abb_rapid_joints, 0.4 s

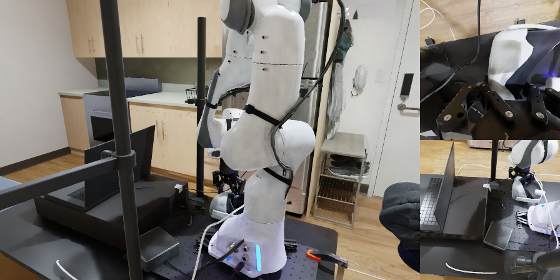R joints 142 -3 -9 -171 15 162 -139, 198 -213 52, 0 11 -99, -97 25 3, 61. Camera -149 623 574, 43 -85 -30, -89 -45 0
MoveAbsJ [142.0,-2.6,-9.2,-170.6,15.3,162.3,-138.9], vmax, fine, tool0;
g_MoveTo 60.7;

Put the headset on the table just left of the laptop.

MoveAbsJ [140.5,-13.9,-9.1,-170.7,6.1,151.2,-130.9], vmax, fine, tool0;
g_MoveTo 20.4;
